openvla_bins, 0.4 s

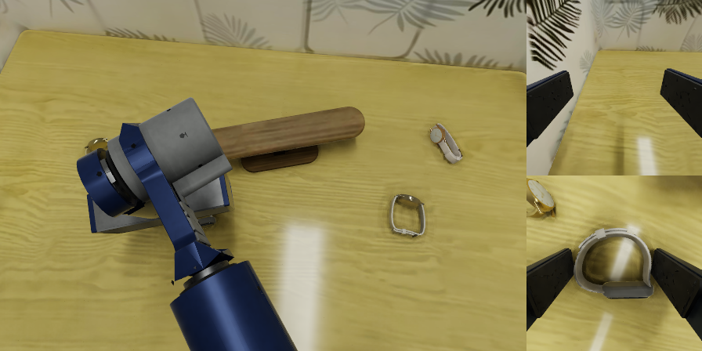R -117 55 575, 0 16 99, 98 -20 3, 76. L -459 19 472, 10 -71 69, 99 5 -9, 86. Camera 561, -5 -39 -92

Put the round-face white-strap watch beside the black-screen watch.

128 126 120 128 128 128 246 128 128 128 128 128 128 255
